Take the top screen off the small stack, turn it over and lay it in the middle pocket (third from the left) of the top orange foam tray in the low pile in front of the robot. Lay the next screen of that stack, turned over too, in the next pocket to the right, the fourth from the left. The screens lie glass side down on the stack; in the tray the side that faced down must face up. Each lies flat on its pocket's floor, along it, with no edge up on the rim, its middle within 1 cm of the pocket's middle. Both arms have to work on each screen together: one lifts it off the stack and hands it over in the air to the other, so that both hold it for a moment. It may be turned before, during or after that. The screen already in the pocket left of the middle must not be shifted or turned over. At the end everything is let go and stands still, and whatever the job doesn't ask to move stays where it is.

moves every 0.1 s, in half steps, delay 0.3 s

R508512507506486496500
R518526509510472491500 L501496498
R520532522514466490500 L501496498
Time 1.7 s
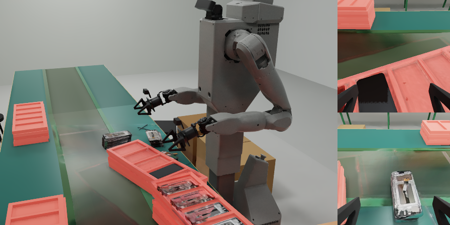C520 R454679749411534469467499594089e606670799 L499682634412537470468501595089e648669691

R522532523514466490500 L501496498
R524534517514466490500
R524536517514466490500
R522534516514466490500
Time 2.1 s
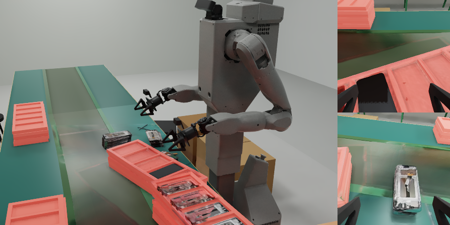C520 R456683752419540456450494587089e603668810 L499682634412537470468501595089e648669691

R521532518514466490500
R519530518513466492500
R520532520513468492500
R520532520514468490500
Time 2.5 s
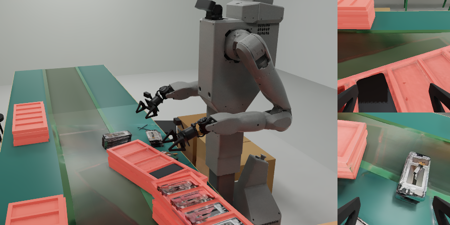C520 R461689755435550443430490571089e596662829 L499682634412537470468501595089e648669691

R520532520512466490500
R520530520514466490500
R520530522514468490500
R521530518513466492500
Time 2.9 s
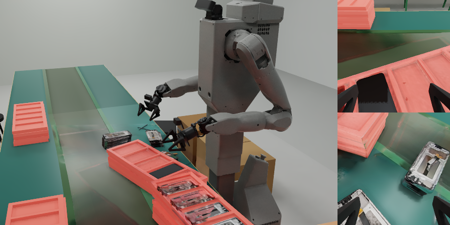C520 R465695759453559435415488551089e587655844 L499682634412537470468501595089e648669691

R519530518512466491500
R517530519513468492500
R512526519513468492500
R515526518513466492500
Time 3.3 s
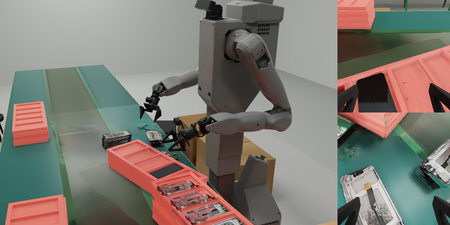C520 R470701764474568432404491528089e576647856 L499682634412537470468501595089e648669691

R512526519513466492500
R512528513513468492500
R509530505513470494500
R503518499505482498500
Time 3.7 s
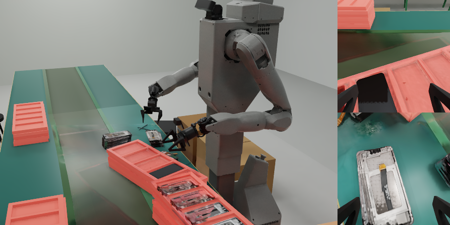C520 R475707768495576435400496503089e565640862 L499682634412537470468501595089e648669691

R496512488501492498500
R500514483
R501516479501498498500
R500510481
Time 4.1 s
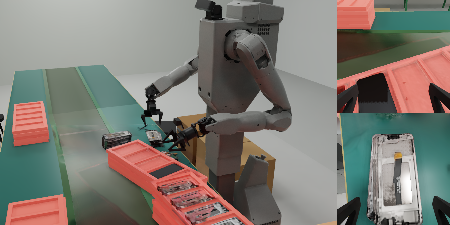C520 R478712769509580441401500485089e556637864 L499682634412537470468501595089e648669691

R500510481498498499500
R505512481499498497500
R504512482
R502510482499498497500
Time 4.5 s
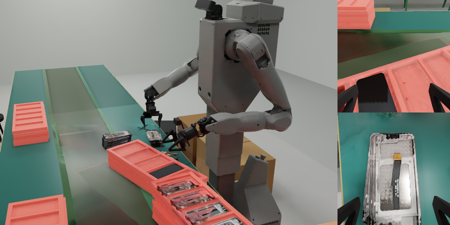C520 R477714767510581442402500482089e554639862 L499682634412537470468501595089e648669691

R503506486
R500502489
R501502492
R501500492
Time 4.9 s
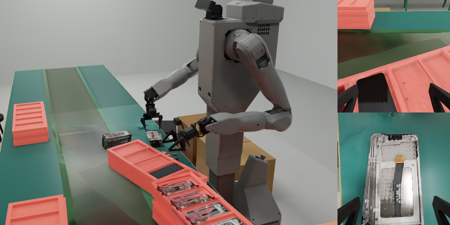C520 R478717765512581443402501480089e553640861 L499682634412537470468501595089e648669691

R503500492
R503502492
R502502494
R501500496
hold
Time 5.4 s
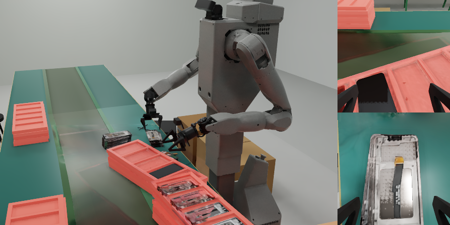C520 R478717765512581443402501480089e552641861 L499682634412537470468501595089e648669691

hold
R499510496
R500518494
R498518493
R498516493
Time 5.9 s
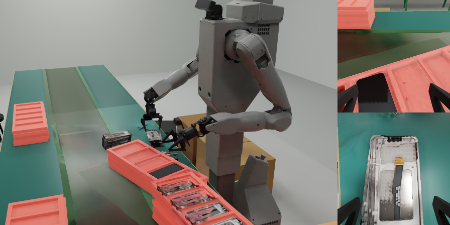C520 R478717764513581443402501480089e553642860 L499682634412537470468501595089e648669691

R498512495
R498512495
R500514494
R499510496
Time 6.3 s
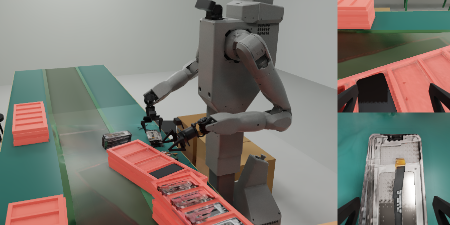C520 R478720763513581443402502481089e552643858 L499682634412537470468501595089e648669691

R499504497
hold
hold
hold
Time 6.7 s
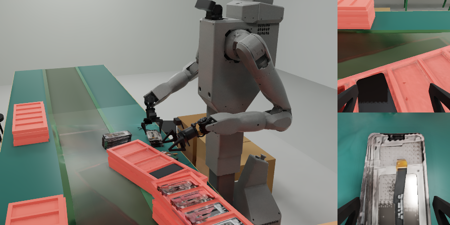C520 R479723762514581443402503480089e553645857 L499682634412537470468501595089e648669691

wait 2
R498502499
R496502499
R498502499500500500476
R501500498500500500476
R500502500500500500489
R502502501500500500490
R502502501500500500490
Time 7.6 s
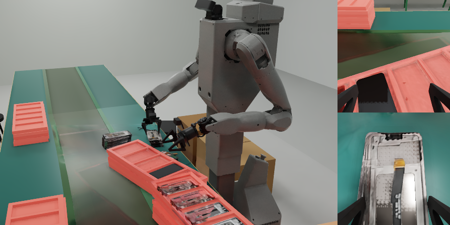C520 R478723762513581443402502480076e552645857 L499682634412537470468501595089e648669691

R500502500500500500490
R503478499499502497490 L490500511512502502500
R503454499498502495490 L482500521524504504500
R503434499493510485490 L475498527530506505500
R504426501487518476490 L472494524530504506500e473512503
R502432505485520471490 L472494524528504506500e475510497
R510438502486520469490 L477500523526504503500
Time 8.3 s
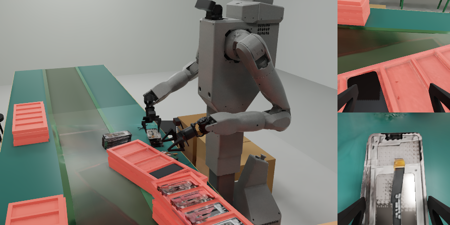C520 R478716761514578440401506484076e553644858 L497683638411539477471487595089e645670692

R506446489486520469490 L475500523528504504500
R504450476483520470490 L473496528530506506500
R500464458483520470490 L473496527530506506500e477510492
R497472444483520470490 L474498525530504505500e483508483
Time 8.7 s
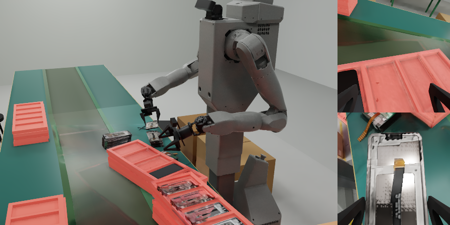C520 R477704762518570431403522497076e555644859 L493682643409540487473470592089e641671693

R487472436480522472490 L476500519526504503500
R487474431480522472490 L475498521526504503500
R487480429482522472490 L473496527530506505500e480508491
R487480429482522472490 L473496528530506506500e484508479
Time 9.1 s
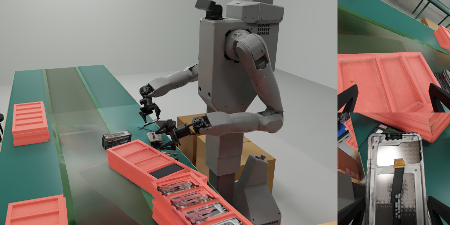C520 R477696752520556419411545508076e557651851 L488682649407538499478448583089e637673694

R487476429480522472490 L475500521524506504500
R487476429480522472490e509540439 L476502519526504503500
R487476429480522472490e511536440 L473496527530504505500e483508481
R487476436480520472490 L473494528530504506500e491508467
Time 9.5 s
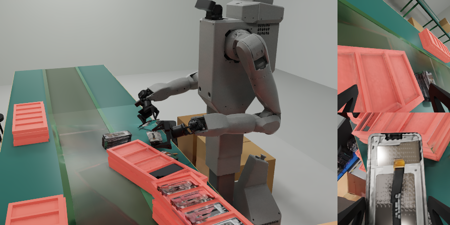C520 R475694739517542411424563516076e560661839 L483682654406534511483431571089e633674693

R485476435480520472490 L477498523526506505500
R489476426479520469490 L477502511525504503500
R489474426479522469490e508520454 L473498527530506505500e482506479
R491474431480520472490 L471494532530506506500e489506466
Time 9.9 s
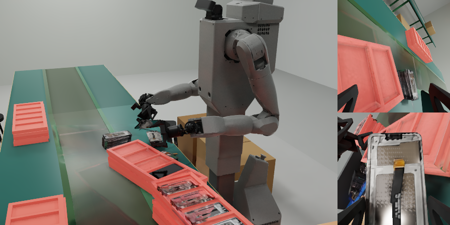C520 R472691728509531406439576519076e563668828 L479681661406528520488418556089e630675691

R488474440482520474490 L475500521524506504500
R485472437480522474490e518520438 L478502509525502503500
R490472428479520471490e523520430 L474496525530504505500e485506476
R490476433480520472490 L471494532530506506500e490506462
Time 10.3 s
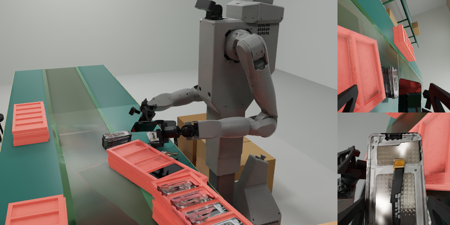C520 R468688713497518402462591518076e567674814 L475682666406519529492407537089e627676689

R486474438480520474490 L475502523524506504500
R488472440479518475490 L477504504520502503500
R493478449483514481490e504504476 L479496516518502502500e487504476
R495480462486510486490e488498515 L477494523512504502500e491504467
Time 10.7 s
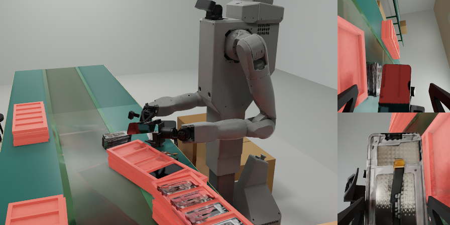C520 R466686701485509402482598512076e572677802 L470682671407510536496402517089e624677686

R493492485495508490490 L479500516504502501500
R481492500498510493490 L479500499
R493488489494506494490e481496529 L482498508504500501500e488502485
R500482481491504495490e472496543 L483496513e489502483
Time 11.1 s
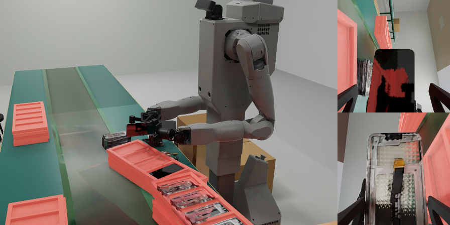C520 R466683692477503403495600504076e574678794 L466681676408505538498400507089e622678683

R497490490497502497490 L484496509
R481492506498506499490 L485498501502500501500
R489488496495504496490e480498520 L485498505
R500488489495502496490e477496528 L490498505
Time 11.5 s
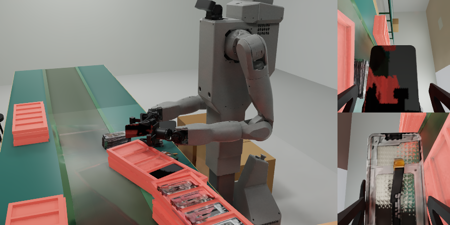C520 R466683688474502404501600502076e572678797 L464681679408503539498400504089e620678682

R501492496 L493496502
R490494511 L495498502
R491494507 L496498501e499500491
R497494503 Le500500489
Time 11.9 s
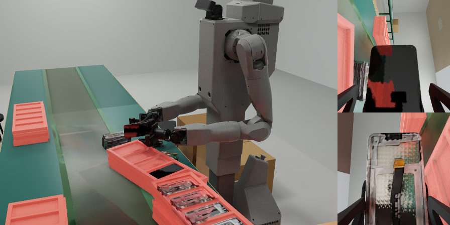C520 R465682687472501404503600500076e570678800 L462681678408503538498400504089e619678681

R499494502
R499496502 L499502496
hold
hold
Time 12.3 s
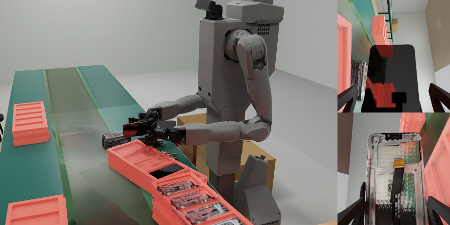C520 R464682687472501404503600500076e569678801 L462680679408503539499400503089e618679681

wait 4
L491500507
L483500511
L480500514
L488496510
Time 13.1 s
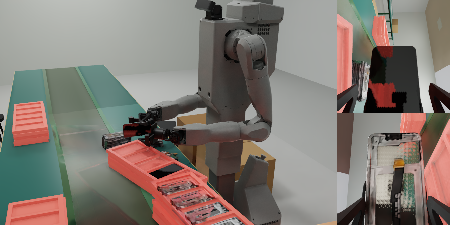C520 R464682687472501404502600500076e569677801 L461681679408503538498400504089e618679681

L490498509
L488500509
L486500510
L485498512501500503500
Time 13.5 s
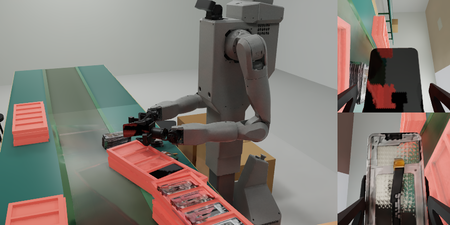C520 R464681687472501404502600500076e569677801 L459681680408503539498400504089e615679681

L488498510
L493500508e496500492
L496498505e500500489
L499498502499500502475
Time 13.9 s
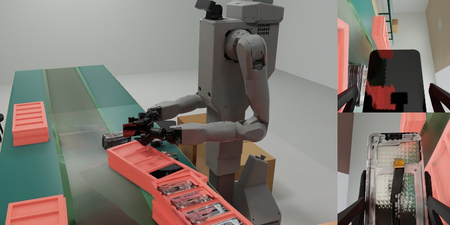C520 R464681687472501404502600500076e569677801 L456681682408503538498400503089e613679681

L501500496499500502475
L501500498500500500488
L501500498500500500489
L501500498500500500489
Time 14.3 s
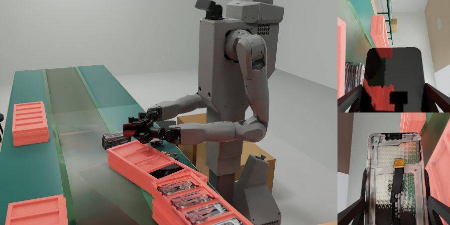C520 R464681687472501404502600500076e569677801 L455681684408502539499400503077e613679681

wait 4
R500500500500500500515
R500500500500500500515
R500500500500500500511
R500504500 L500498506
R500504500 L501498504
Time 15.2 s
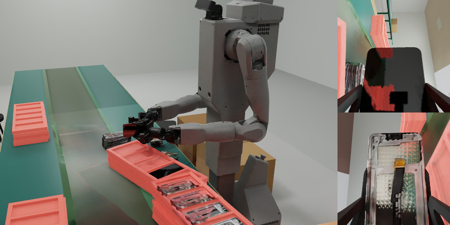C520 R464681687472500404502600499088e569677801 L456681682408502538499400503077e613679681

L501498504
R497504525507492511500 L505500485489498496490
R494504551513482524500 L512500466478496490490
R496510571519478530500e429464615 L516500457472494488490
R495514577521480531500e425454626 L518506457474492489490
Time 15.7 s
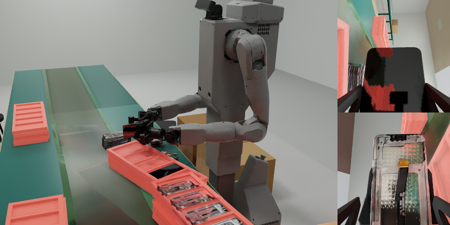C520 R464681688472500404501600499089e568677803 L456682682408504538498400504077e613679680

R508522577520476533500e428442629 L517510466475492487490
R516528585524472534500e430434630 L517510470475494487490
R515528595525472537500e430424630 L515506471474494489490
R513528600524472539500e430414628 L515506471474494489490
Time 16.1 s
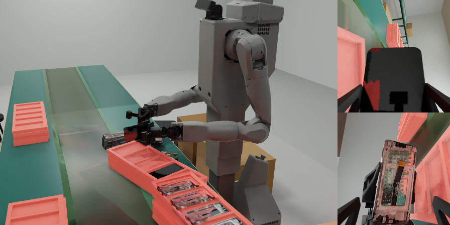C520 R464681698484504401484598507089e559672818 L458683674407518532489403522077e616679676

R516530604526470541500e434408623 L515508471475494487490
R519530607526468541500e439404616 L514510473475494487490
R518530609527468544500e444402607 L515510471474492489490
R518530609527468544500e450402597 L515508471474494489490
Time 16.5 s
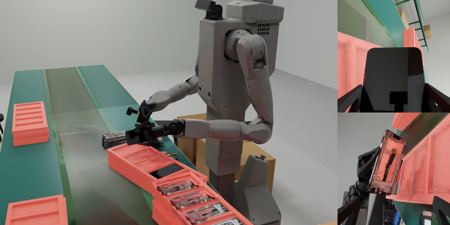C520 R466684710496512401465593513089e550663835 L461685668408533523478411539077e618679672

R517528606526468541500e458406587 L515508471474494489490
R518526602524468539500e466410577 L515508471474494489490e504500495
R517526595523472536500e472418564 L515506471475494487490e501500496
R513524588522476533500 L514506473475494487490
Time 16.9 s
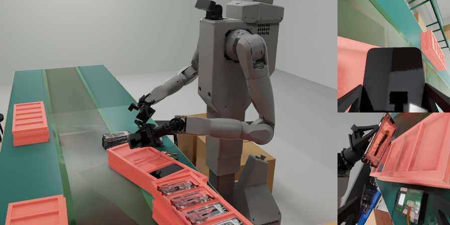C520 R469688725508525403443581517089e542649850 L464688662411544512468422553077e619678669

R514522578520478528500 L511506474474494489490
R523524572516478525500 L511508474474494489490
R522526570516478525500 L512506468474494489490
R518530568518478528500 L512502468474494489490
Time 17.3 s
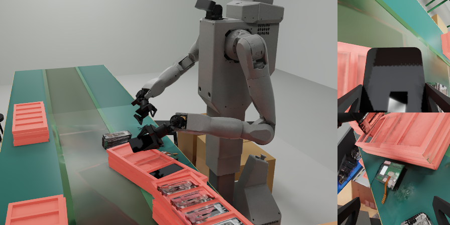C520 R471692744517544412420558514089e536633862 L468690656416555496457438566077e620678667

R516534561518478528500 L511502470472494488490
R516536555516478525500 L510504472472494488490e493502508
R516542549516478525500 L510506472475494487490e492504516
R515544546516478527500 L512508472477492487490
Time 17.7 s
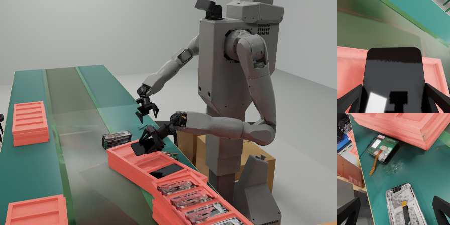C520 R473697755519556419409541507089e534623868 L470692650422560483449454573077e620678665

R513546541516480527500 L511510474477494487490
R512548538516480525500 L510510472475494487490e492504523
R513550524515480524500 L510512472475494487490e492504535
R511548510511482521500 L509514482480494491490
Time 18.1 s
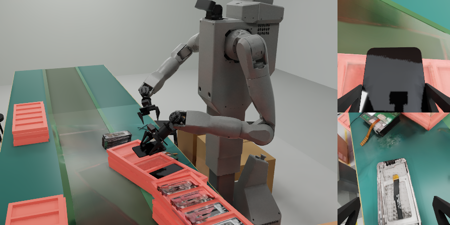C520 R475706766519570431402520494089e533617871 L473694645429562467442475578077e619678667

R508536501507488515500 L507516498486498491490
R504524484503494510500 L506518496488498493490e496502539
R506520479502496505500 L506518489489496494490e496504552
R506516477 L506520502495494496490
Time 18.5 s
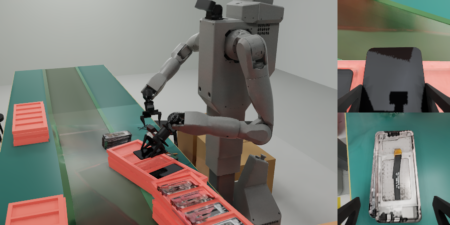C520 R477714771516579441402507483089e533616871 L475696641434561456439490578077e617678670

R505514481499500502500 L502520518499500496490
R504512484501498503500 L503514503495500496490e499500533
R505514487 L505512491492496497490e496500541
R503514486501500503500e510524491 L506514502497496497490
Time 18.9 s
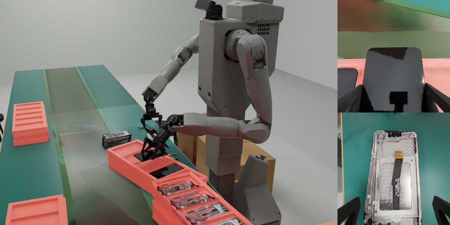C520 R478717767515580442402503480089e534621869 L475699641437561452438498578077e617679676

R503514486 L501516515499500497490
R508510490 L501510503
R510508497 L501504496e497500525
R506506500 L502500494e497500525
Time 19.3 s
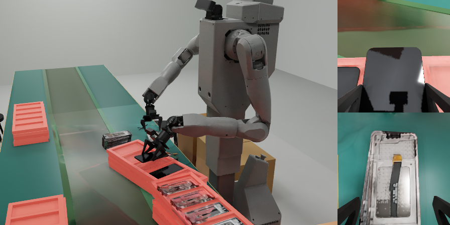C520 R478719765513581443402501479089e534623868 L476700639439560448436502577077e616679680

R506506500
R506506500 L500502511
R506506500
R506506500
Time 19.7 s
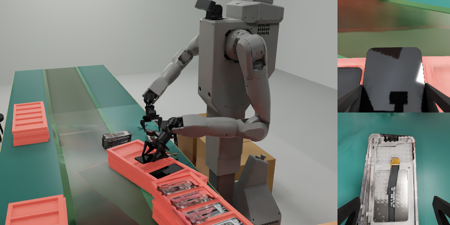C520 R477719764513581442402500479089e535625867 L476701638440559446435504576077e616679683

R502502501
hold
hold
hold
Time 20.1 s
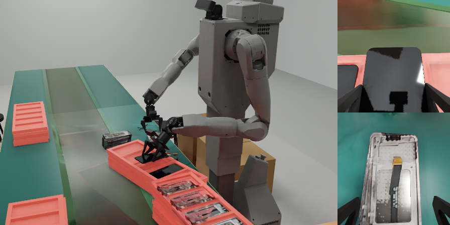C520 R478720764513581443402501479089e535625867 L476702639440559447436503577077e616679683

R501506498 L499510502
R503510497 L500520506
R505512493 L502522507
R503508492 L501522509
R500506494 L501516504e500498519
R499508496 L501510504e501498522
R498510493 L505510510
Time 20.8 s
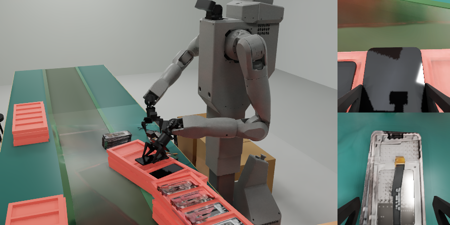C520 R479722764513581443402502479089e535626867 L477705640440560447436504577077e617679684

R499510491 L507512509
R497506490 L505508504
R496502492 L501506503
R495498496
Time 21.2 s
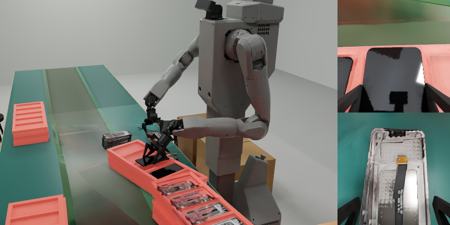C520 R480724763514581443402502480089e536628866 L477706641440560447436504577077e617678687

hold
hold
hold
hold
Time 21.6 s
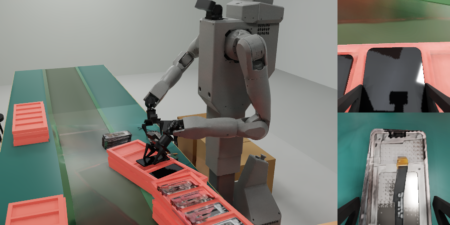C520 R480725762514581443402502480089e536629865 L478707641440560447436503577077e618678687

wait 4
R498498499
R496498499
R498498499500498500476 L500498500501502498514
R498500499500498500476 L500498500501502498514
R498500499500500500488 L501500498500500500510
R500500500500500500490
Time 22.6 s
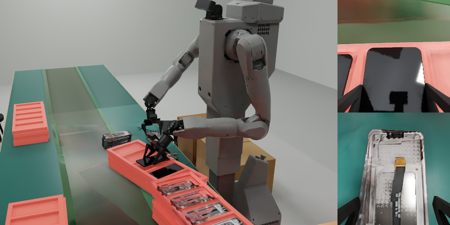C520 R479725762513581443402501479083e536629865 L477707642440560447436503577078e618678687

R500500500500500500490
R502500501500500500490
R502476501499502497490 L499470502511502506500
R504452501498504495490 L499442504519504511500
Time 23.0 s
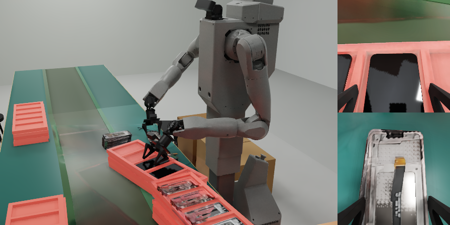C520 R479725762513581443402501479076e535629865 L477707642440560447436504577089e618678687

R504432501491512484490 L497442508524504515500
R500426506487518476490 L495464515527506514500
R501458509493512485490 L498492518517504506500
R507462509495510483490 L500494519517504506500e509500488
R510442502488516474490 L496490522524506511500e511500483
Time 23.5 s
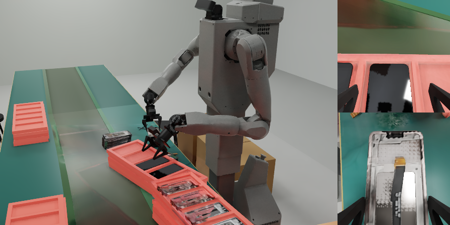C520 R478712761516575436401510487076e535624868 L476697643432561459440485578089e618678687

R507436488483520470490 L495486519525506513500
R497448486487520472490 L497486514523504513500
R497466467487520472490 L494490521527506514500e512498490
R497476450485520471490 L492488527527506514500e512500485
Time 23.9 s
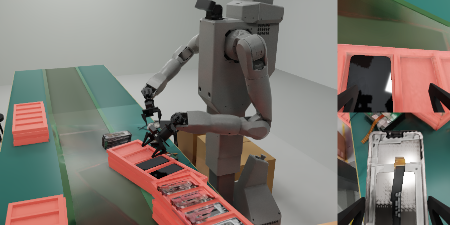C520 R479704760519568429403523495076e535620870 L475696648428563471444471578089e619678687

R494480434483522470490e523572466 L494488523525506513500
R490480428480522472490e523578459 L496488518525506513500
R488478428480522472490 L497490520527506514500
R487480429482522472490 L495490526527506514500e511498487
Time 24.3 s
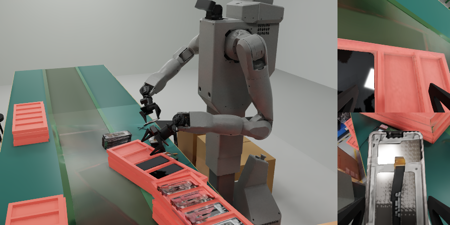C520 R478697752521556420411544508076e537625868 L473693653420559487452450572089e621678686

R485480431482522472490 L495490526528506512500e511500483
R485478429480522472490 L495490519525506513500
R485478429480522472490 L496492518525506513500
R485478429480520474490 L496494522526506511500
